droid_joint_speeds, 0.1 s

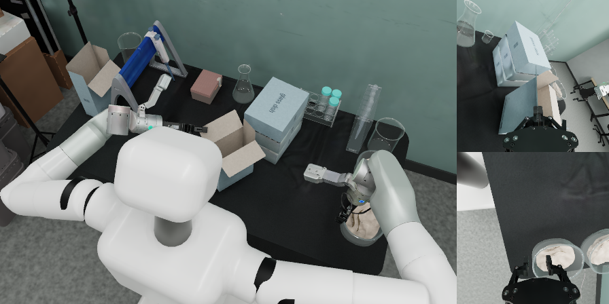R joints 121 74 -133 -111 20 33 65, 358 -313 151, 8 10 -99, 100 -7 7, 34. L joints 9 54 -2 -117 -104 46 0, 412 151 223, 53 -76 -38, -37 -60 71, 1. Camera -250 -233 1255, 50 23 -83, 42 -91 0

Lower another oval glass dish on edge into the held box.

[0.05, 0.12, -0.14, 0.14, -0.37, -0.40, 0.19, 0.50, 0.00, 0.00, 0.00, 0.00, 0.00, 0.00, 0.00, 1.00]
